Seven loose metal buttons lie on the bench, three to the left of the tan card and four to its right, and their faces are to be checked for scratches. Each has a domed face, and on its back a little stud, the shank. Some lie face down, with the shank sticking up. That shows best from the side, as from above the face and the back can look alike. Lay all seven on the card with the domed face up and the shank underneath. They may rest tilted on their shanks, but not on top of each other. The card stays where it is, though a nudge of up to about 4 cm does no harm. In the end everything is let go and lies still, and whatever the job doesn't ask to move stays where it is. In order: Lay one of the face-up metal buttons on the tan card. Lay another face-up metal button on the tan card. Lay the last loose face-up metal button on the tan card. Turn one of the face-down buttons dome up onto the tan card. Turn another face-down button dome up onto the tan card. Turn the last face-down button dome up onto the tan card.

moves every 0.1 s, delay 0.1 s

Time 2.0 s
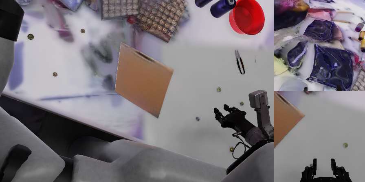C570 R639689263488583554595494531033e642624149 L517672378544562565583499445071e467650261

R494519489493495498500
R494517491494494498500
R495515493494494499500
R497513493494494499500
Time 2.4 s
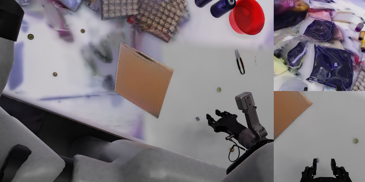C570 R637696259485588545592495539033e647621151 L517672378544562565583499445071e467650261

R498512495494495498500
R499507497496497499500
R499506498496496499500
R499507497495496499500
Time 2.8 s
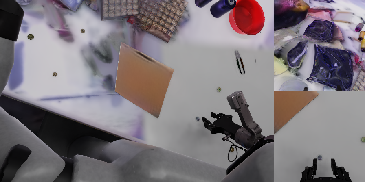C570 R636700257484591537589497545033e651620155 L517672378544562565583499445071e467650261

R499506498496497499500
R499505499497496499500
R499506498496495498500
R500505499496497498500
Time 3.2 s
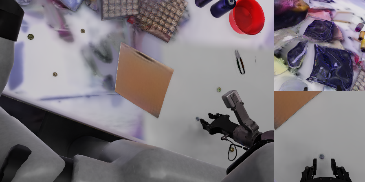C570 R635703255483594531587499550033e655620159 L517672378544562565583499445071e467650261

R500504499497497499500
R500505499497497500500e510495510
R500504499
hold
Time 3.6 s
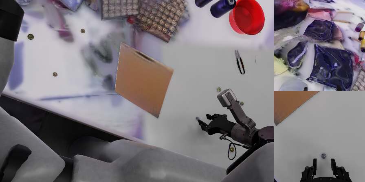C570 R634705255483595526585501553033e658619162 L517672378544562565583499445071e467650261

hold
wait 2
R500502502
R499505503
R499504503
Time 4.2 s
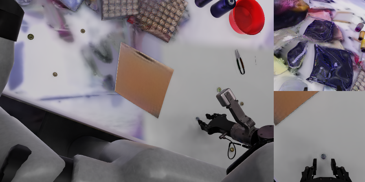C570 R634705255483595526585501553033e659619163 L517672378544562565583499445071e467650261

R499504503
R498505503
R499504503
R499505503
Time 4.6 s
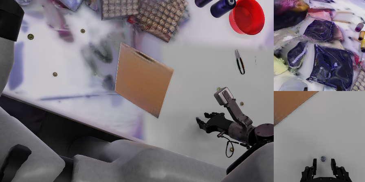C570 R634707256483595526585501553033e659621165 L517672378544562565583499445071e467650261

R499506503
R498505502
R499505502
R499506502
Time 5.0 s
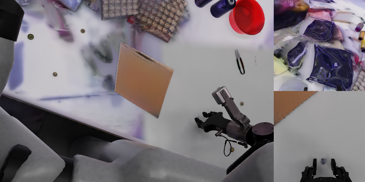C570 R634709257483595525585501553033e659622165 L517672378544562565583499445071e467650261

R499505501
R499505501e503498502
R500506500e503498502
R501505499
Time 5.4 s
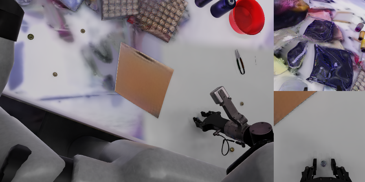C570 R633711257483595526585501553033e659623166 L517672378544562565583499445071e467650261

R501503500
R501502500
R501503500
R501503499
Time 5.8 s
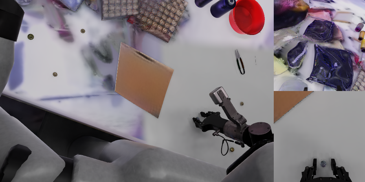C570 R634713257483595526585501553033e659623167 L517672378544562565583499445071e467650261

R500503499
R500503500
R500504499
R500503499
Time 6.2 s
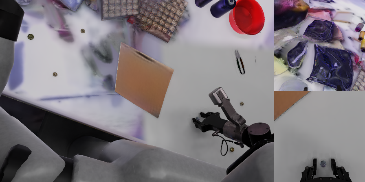C570 R634714256483595526585501553033e659623166 L517672378544562565583499445071e467650261

R500503500
R500503499
R500503499
R500503499
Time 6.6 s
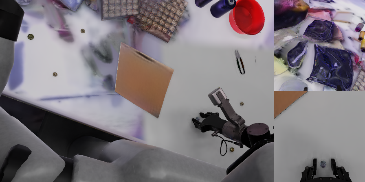C570 R634715256483595526585501553033e659623166 L517672378544562565583499445071e467650261

R500504499
R500504499
R500500500
R500500500
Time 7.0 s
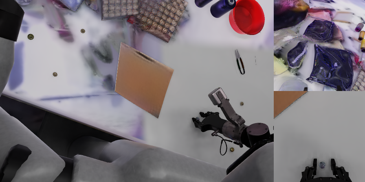C570 R635715257483595526585500553032e659623167 L517672378544562565583499445071e467650261

R500500499
hold
hold
R499500499500500500494
R499501499500500500494
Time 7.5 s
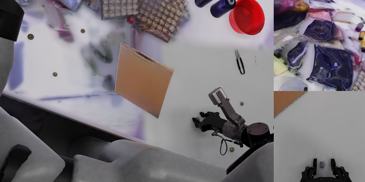C570 R635715257484595526585500553031e659623167 L517672378544562565583499445071e467650261

R499502500500500500488
R499502500501500500488
R499502500500500500488
R500501500500500500490
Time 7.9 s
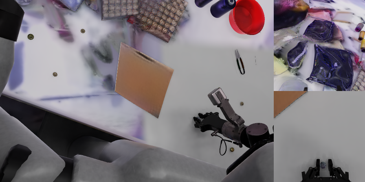C570 R634715257483595526585500553017e659623166 L517672378544562565583499445071e467650261

R500500500500500500492
R500500500500500500493
R500500500500500500495
R500500500500500500495
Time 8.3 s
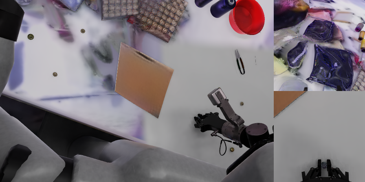C570 R635716257484595526585500553012e659623166 L517672378544562565583499445071e467650261

R500495500500500500504
R500490500
R499487501501499501500 L499500490499501501494
R499488501 L497501479498503502494
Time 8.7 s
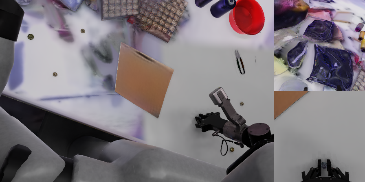C570 R634713257483595526585500553012e659623166 L517672377544563565583499444070e466650261

R496488502 L495503470497504503488
R492487503501498500500 L494504465497504504488
R488488506 L495505463497505504488
R487490507501498501500 L495506463497505504488e476491477
